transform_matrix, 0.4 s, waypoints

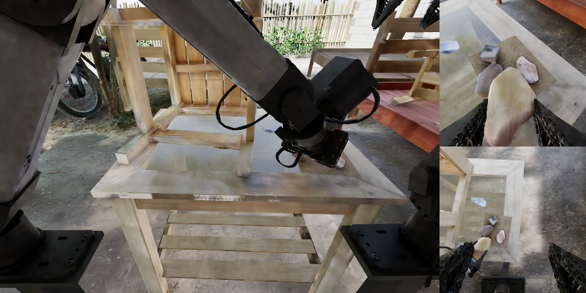R 273 -355 309, 45 1 -89, -1 -100 -1, 94. L 198 -219 62, 57 -51 -64, -68 -74 -2, 55. Camera -172 2 304, 85 0 -52, -1 -100 -1
right matrix: 0.891 -0.011 0.454 0.273 -0.015 -1.000 0.007 -0.355 0.454 -0.013 -0.891 0.309; gripper: 0.094
left matrix: 0.464 -0.678 0.570 0.198 -0.444 -0.735 -0.512 -0.219 0.767 -0.015 -0.642 0.062; gripper: 0.055

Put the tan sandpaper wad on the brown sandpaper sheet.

right matrix: 0.891 -0.011 0.454 0.273 -0.016 -1.000 0.008 -0.355 0.454 -0.014 -0.891 0.309
left matrix: 0.458 -0.705 0.541 0.197 -0.451 -0.709 -0.542 -0.229 0.766 0.005 -0.643 0.033; gripper: 0.051
